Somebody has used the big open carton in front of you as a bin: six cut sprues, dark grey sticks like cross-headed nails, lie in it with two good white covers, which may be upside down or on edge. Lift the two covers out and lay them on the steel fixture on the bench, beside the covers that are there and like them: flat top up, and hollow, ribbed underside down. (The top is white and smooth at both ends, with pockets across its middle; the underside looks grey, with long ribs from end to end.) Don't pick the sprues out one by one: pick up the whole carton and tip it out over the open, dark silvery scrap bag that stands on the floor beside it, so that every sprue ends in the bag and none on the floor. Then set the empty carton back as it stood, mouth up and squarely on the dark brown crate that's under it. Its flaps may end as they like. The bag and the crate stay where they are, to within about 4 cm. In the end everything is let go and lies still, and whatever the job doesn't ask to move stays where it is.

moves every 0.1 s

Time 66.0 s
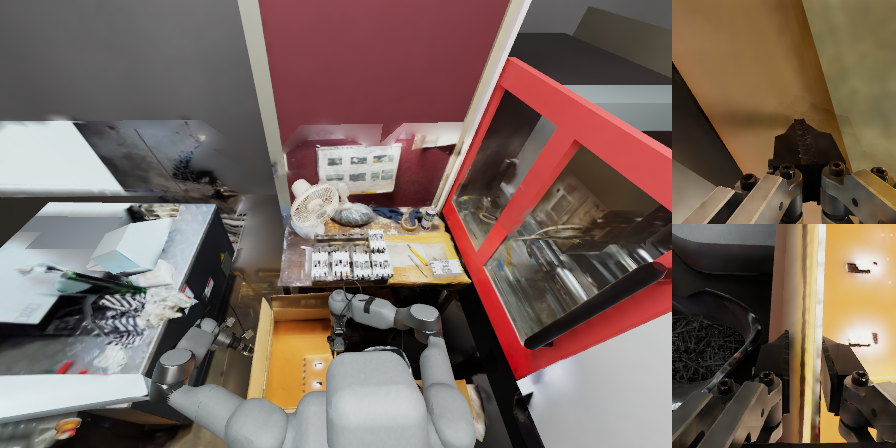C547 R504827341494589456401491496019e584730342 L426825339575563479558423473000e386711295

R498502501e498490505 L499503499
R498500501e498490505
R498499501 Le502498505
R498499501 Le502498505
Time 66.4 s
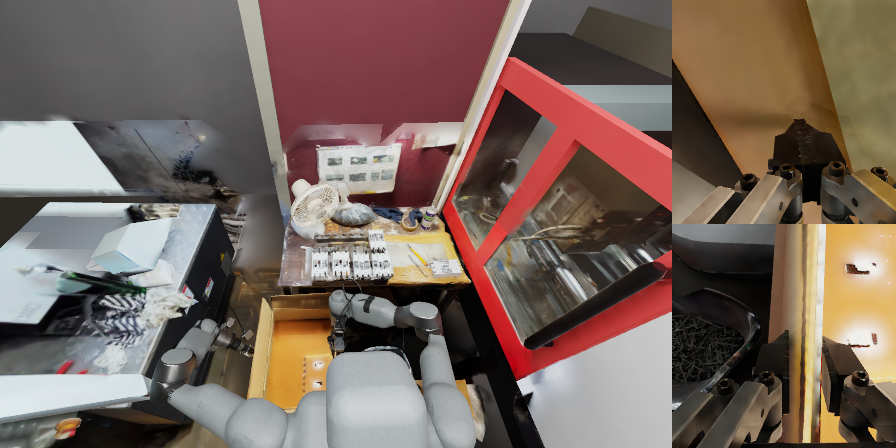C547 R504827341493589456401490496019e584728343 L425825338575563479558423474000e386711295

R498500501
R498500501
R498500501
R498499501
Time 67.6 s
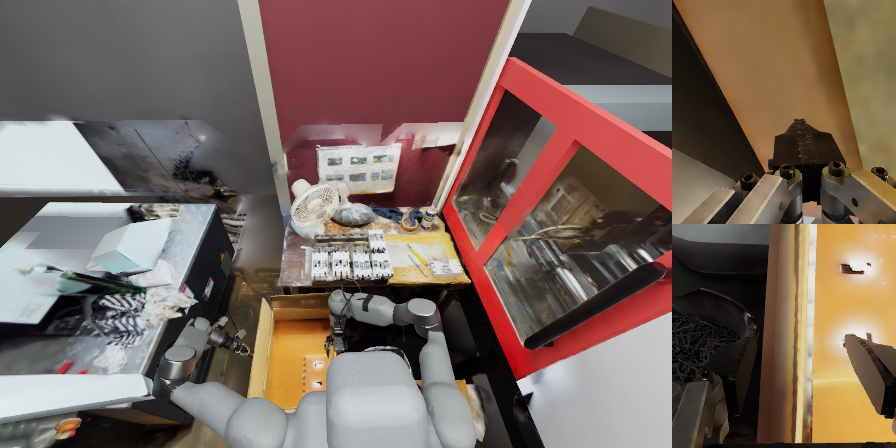C547 R503827342492589455401490496060e583723345 L417823339575563479557423473000e387711298

R507473514 L469494503e508495517
R507462521 L474494503e510486524
R507459523e503462510 L477495499500501504500
R505474515e499467509 L485498496499501503500
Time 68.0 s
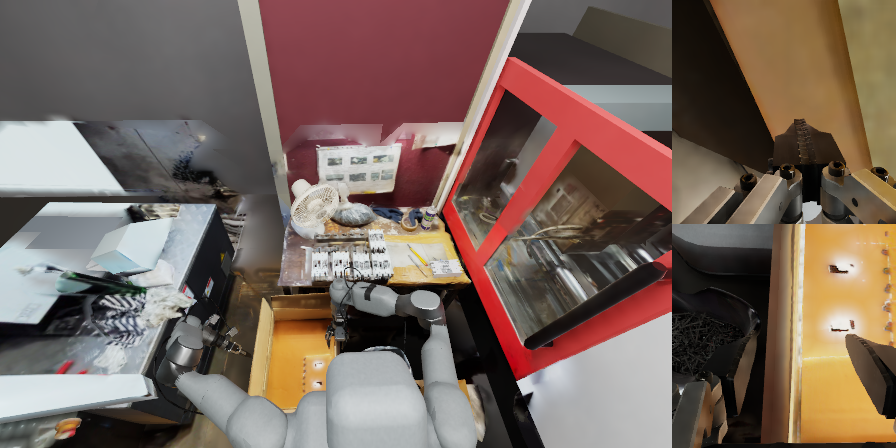C547 R504813349492589455401489497060e584714348 L408821340574564480559424472000e390708304

R506492508 L495499498e503495506
R504502498 Le503497506
R502501498 L499500498
R502501499
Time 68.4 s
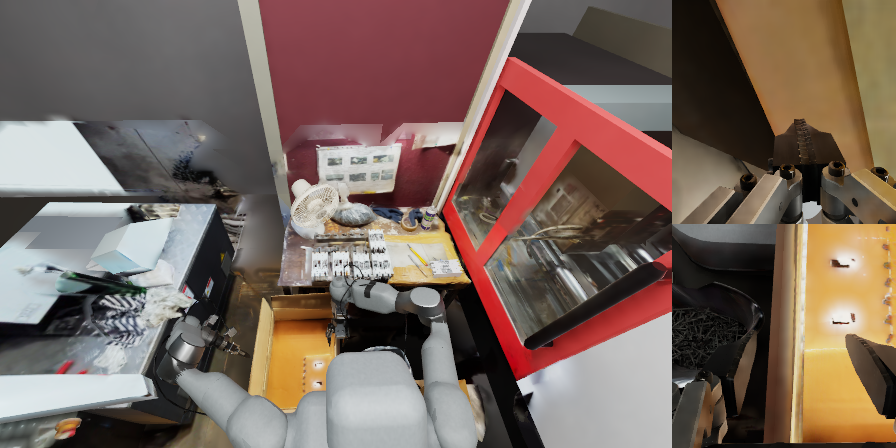C547 R505812350493590456401490496060e583710348 L408821340574565480559424473000e391706306

R503501499
R502501499
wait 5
L500500500500500500540
L500500500500500500540
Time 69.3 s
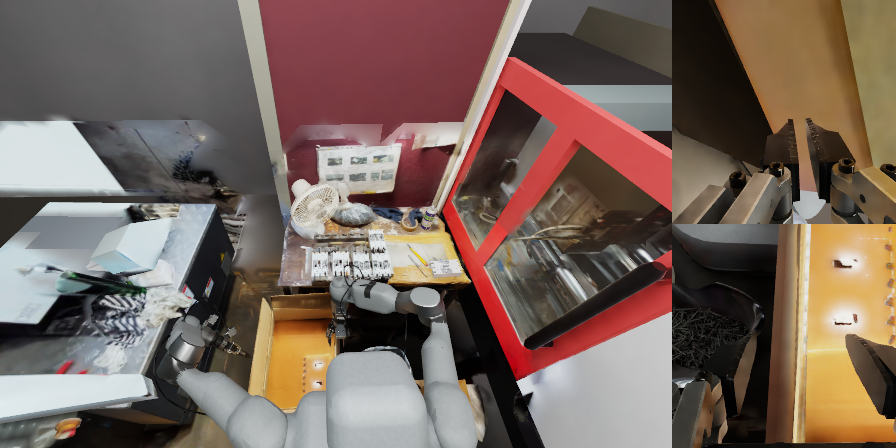C547 R505812349494590456401491496060e583710348 L408821340574565480559424473017e391706306

L500500500500500500540
L500500500500500500523
L500500500500500500510
hold
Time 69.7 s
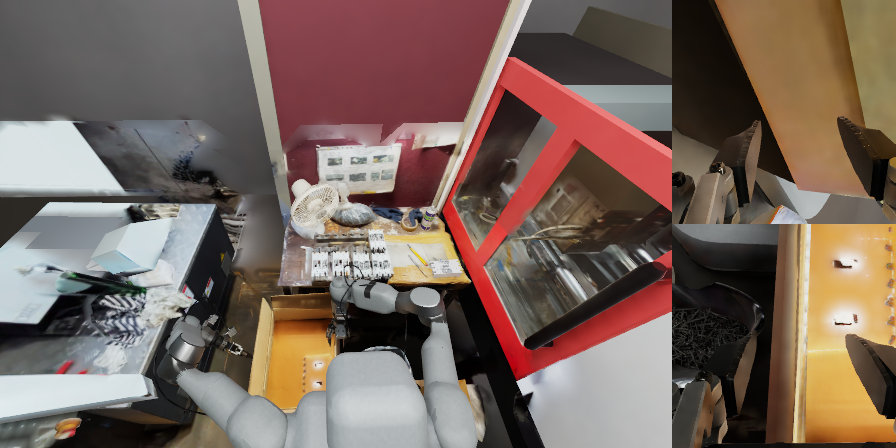C547 R505812349494589456401491496060e583710348 L408821340574565480559424473049e391706306

hold
hold
hold
hold
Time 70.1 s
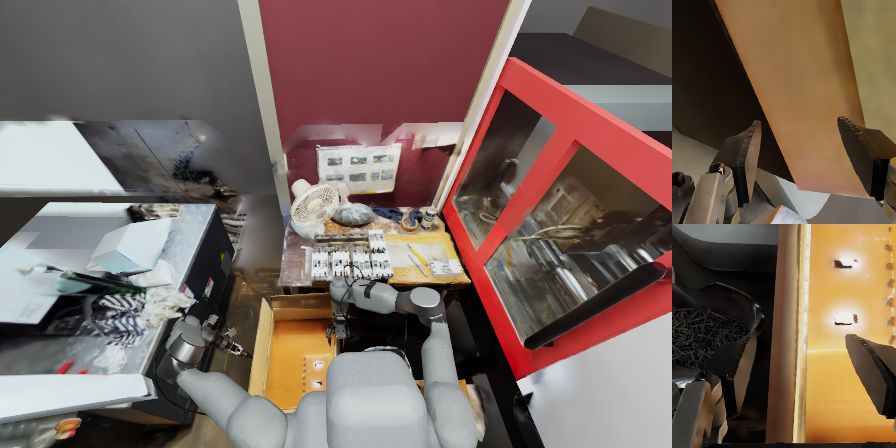C547 R505812349494589456401491496060e583710348 L408821340574565480559424473049e391706306

hold
hold
hold
hold
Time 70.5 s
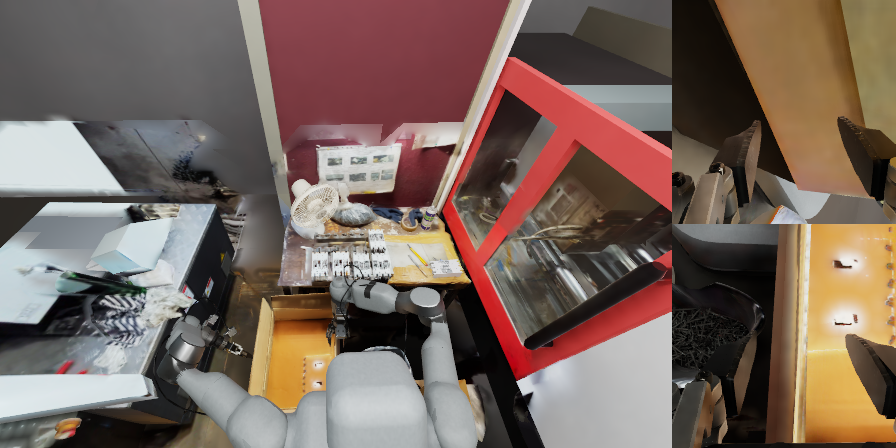C547 R505812349494589456401491496060e583710348 L408821340574565480559424473049e391706306

hold
hold
hold
hold
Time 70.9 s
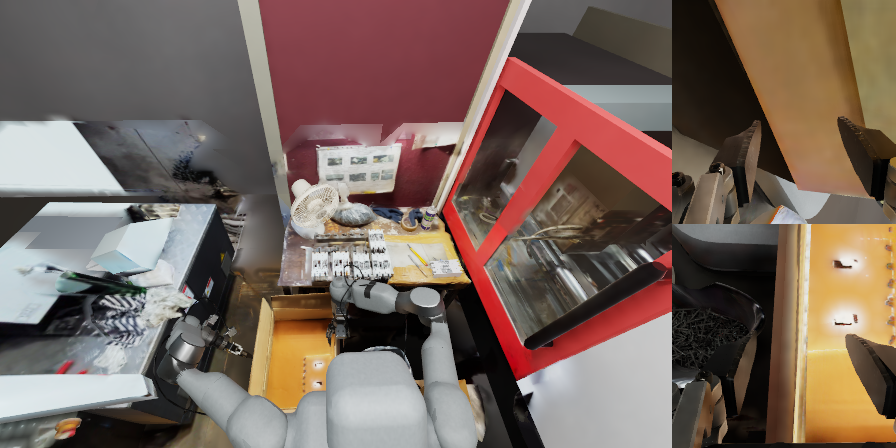C547 R505812349494589456401491496060e583710348 L408821340574565480559424473049e391706306

done
